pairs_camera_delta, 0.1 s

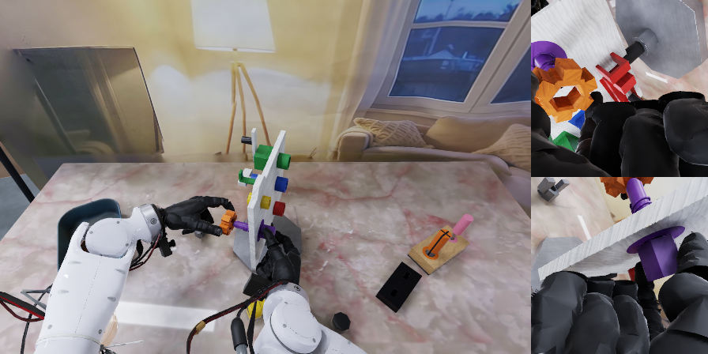R 8 127 637, -28 -91 32, -11 -30 -95, 29, tips -15 -129 180, -15 -173 183, -18 -134 104, -4 -136 98, 14 -135 95. L -94 111 665, 94 23 -24, 32 -41 85, 48, tips -1 120 199, 1 184 188, 1 131 108, 14 131 99, 30 132 94. Camera 720, 0 -71 -71

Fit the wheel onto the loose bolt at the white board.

R: position x=+0 y=+0 z=+0 rotation rx=+0.0 ry=+0.0 rz=+0.0 grip=-29 thumb thumb_x=+0 thumb_y=+0 thumb_z=+0 index index_x=+0 index_y=+0 index_z=+0 | L: position x=+7 y=+2 z=-1 rotation rx=+0.0 ry=+0.2 rz=-0.1 grip=-46 thumb thumb_x=+0 thumb_y=+0 thumb_z=+0 index index_x=+0 index_y=+0 index_z=+0
